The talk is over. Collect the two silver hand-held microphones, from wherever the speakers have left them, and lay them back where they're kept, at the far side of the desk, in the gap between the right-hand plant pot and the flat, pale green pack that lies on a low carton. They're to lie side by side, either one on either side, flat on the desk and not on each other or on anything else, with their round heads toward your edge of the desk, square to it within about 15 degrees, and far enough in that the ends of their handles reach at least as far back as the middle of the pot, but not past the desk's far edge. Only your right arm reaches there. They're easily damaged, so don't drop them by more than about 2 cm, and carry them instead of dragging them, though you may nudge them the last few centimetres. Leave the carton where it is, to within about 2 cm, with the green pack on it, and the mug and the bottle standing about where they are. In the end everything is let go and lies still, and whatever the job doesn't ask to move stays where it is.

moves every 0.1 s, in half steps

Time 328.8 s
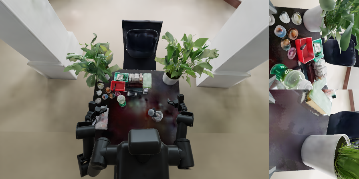C569 R590811347479559578596499527106e581774224 L430780326524560577596500471107e423767208

R497498496496504503473 L492508489495500502474
R495498493493508505473 L483518477487500502474
R488492489488516509480 L470528463479500505480
R485488482482524513500e496502511 L460532456477500505495
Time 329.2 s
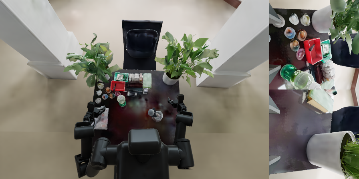C569 R589811344483565574598507517080e577775226 L426784321522568570596498471081e420765207

R478484481481526514500e490502518 L457534454476500507500
R480486478481524514500 L455538453474500506500
R475488479482528520500 L458538452476500507500
R478488481483530518500 L458538452476500507500
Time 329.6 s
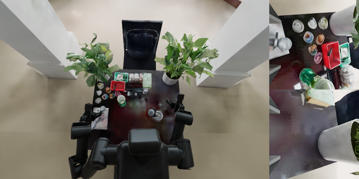C569 R584809339489574566598519495080e572776230 L417791311519580557596498471081e412759205

R478488481483528518500e483502527 L465538451476502507500
R483490477482528520500 L466536454478502506500e460460485
R488492473482532520500 L471534457480504507500e465460485
R486496467480534521500 L470532459482504508500
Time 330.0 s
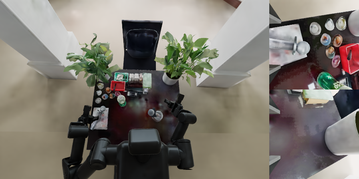C569 R579808336491579560593529477080e570776233 L411798302516588544595498469081e405752203

R481496460478538524500 L480530462483506507500
R479496454474542527500 L482530463483506507500
R478500449471544528500e508498465 L484526466485508507500
R473504449471542528500e506498460 L488524468485508506500
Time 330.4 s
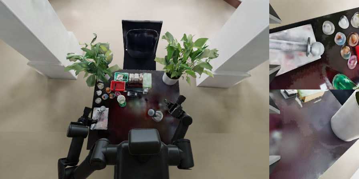C569 R575805329492586551577537449080e571776229 L408803295513593533594499465081e400746202

R470508454476532523500 L489522471487508507500
R470500463480528519500 L488522473487508507500
R470494468481530517500e500498470 L489520474488510505500e474464502
R470492468481528517500e542492461 L490518476490510506500e474462502
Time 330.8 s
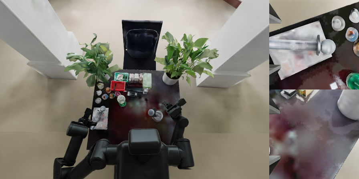C569 R570805322490591540557538427080e573775223 L406807290511596525591500459081e396741202

R471490466480526516500 L488514480493508505500
R473490462478526515500 L493510485494506503500
R469488460476524514500e665442506 L496506491
R469486460476522514500e648434533 L499502497
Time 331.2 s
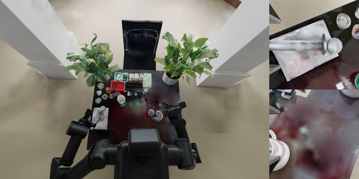C569 R565802316484595528534532411080e598767221 L405809288510597522590501456081e394737202

R473478467477522517500e622434551
R473470469477520517500
R476460473479520518500
R474456472480522521500
